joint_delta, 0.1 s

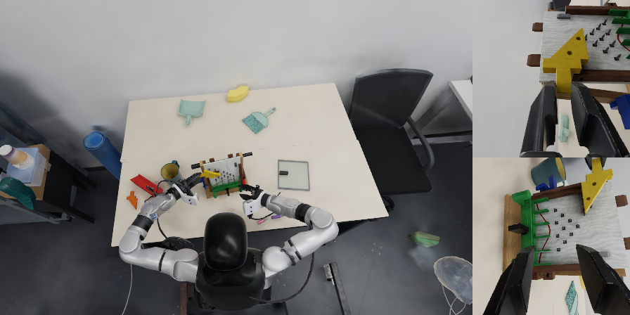R joints -111 -84 122 -28 22 -13 -11, 287 -43 155, 50 78 -37, 53 6 84, 40. L joints -54 90 -54 -5 -5 -30 4, 336 119 199, 66 -74 -13, -24 -5 -97, 14. Camera -85 -32 1110, 48 0 -88, -3 -100 -2

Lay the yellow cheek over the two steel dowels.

R500500500500500500500499 L498497505500495503503486
